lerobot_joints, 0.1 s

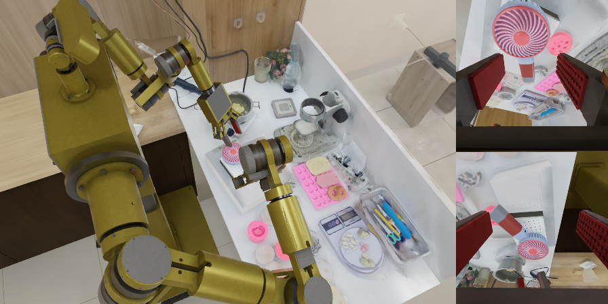R joints -31 65 -161 119 68 -89 -3, 371 -168 218, 0 31 -95, -100 0 0, 82. L joints -115 -111 155 -117 -8 119 160, 380 13 207, 26 -37 -89, 82 58 0, 54. Camera 103 -609 1178, 21 50 -84, 92 -38 0
{"right_j1.pos": -31.3, "right_j2.pos": 65.3, "right_j3.pos": -160.7, "right_j4.pos": 119.3, "right_j5.pos": 68.1, "right_j6.pos": -89.1, "right_j7.pos": -3.5, "right_grip.pos": 99, "left_j1.pos": -114.6, "left_j2.pos": -111.1, "left_j3.pos": 154.9, "left_j4.pos": -116.5, "left_j5.pos": -8.2, "left_j6.pos": 118.9, "left_j7.pos": 159.6, "left_grip.pos": 65}

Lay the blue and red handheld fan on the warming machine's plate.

{"done": true}
